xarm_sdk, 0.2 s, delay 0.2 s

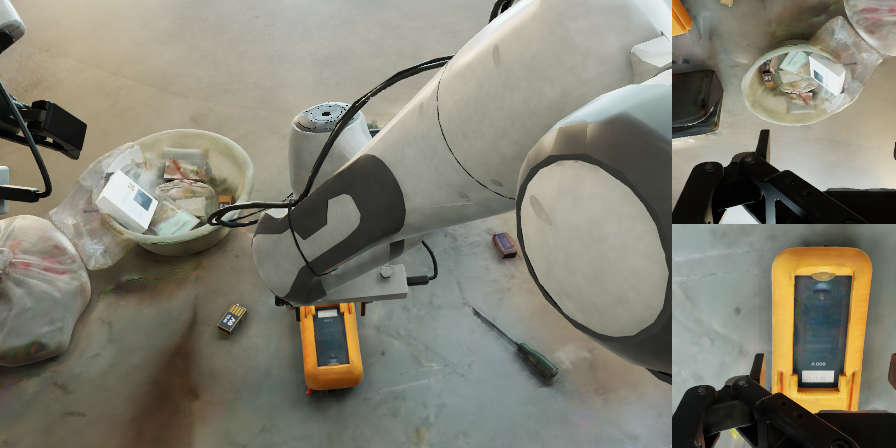R 381 15 85, -8 -1 -100, -21 98 0, 88. L 347 312 411, 49 1 -87, 2 100 3, 88. Camera -74 -44 829, 64 7 -76, 11 -99 0
right.set_servo_cartesian([380.8, 14.8, 85.5, 179.8, -4.4, -167.8])
right.set_gripper_position(850)
left.set_servo_cartesian([346.7, 312.1, 410.9, 178.0, 29.1, 177.7])
left.set_gripper_position(850)

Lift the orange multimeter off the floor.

right.set_servo_cartesian([379.8, 16.5, 65.0, 179.8, -4.6, -167.7])
